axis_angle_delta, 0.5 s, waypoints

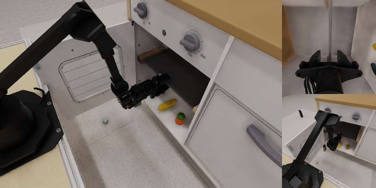R 447 -19 328, 100 1 0, 0 -1 -100, 41. Camera 151 -314 742, 35 54 -76, 84 -54 0

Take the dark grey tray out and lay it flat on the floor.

position: 2.0 0.2 -0.4; rotation: 0.87 0.49 0.07 0.7; gripper: 4.1
